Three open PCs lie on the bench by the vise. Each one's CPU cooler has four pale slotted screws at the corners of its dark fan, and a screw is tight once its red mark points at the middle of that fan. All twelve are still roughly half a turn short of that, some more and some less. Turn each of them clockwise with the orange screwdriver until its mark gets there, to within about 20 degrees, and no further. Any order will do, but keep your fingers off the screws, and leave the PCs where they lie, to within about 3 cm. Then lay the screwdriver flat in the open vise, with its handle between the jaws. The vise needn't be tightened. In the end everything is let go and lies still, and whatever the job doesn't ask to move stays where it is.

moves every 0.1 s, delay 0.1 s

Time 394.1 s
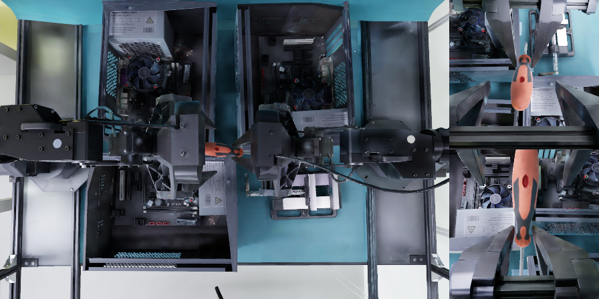C587 R509630256429570499500501600018 L501619255567574499499500400071

L497492499
L497493499
L497493499
L498494499
L499497499
L499498499
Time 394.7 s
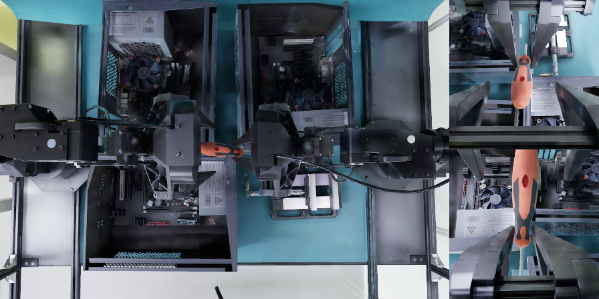C587 R509630256429570499500501600018 L500617255569573499499500400071

hold
hold
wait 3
L501505500499501501482
L502507501499501501482
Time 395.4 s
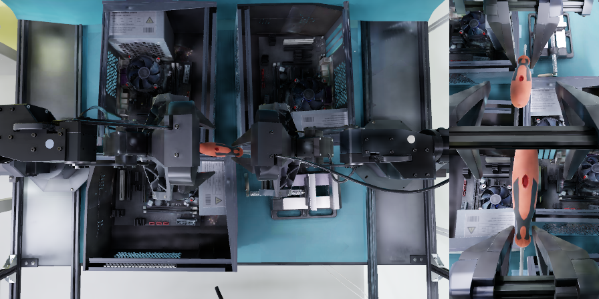C587 R509630256428570499500501600018 L500617254569573499498500400063

L502508502498501501489
L503508503
L504508505499500502484
L506509505498500502484
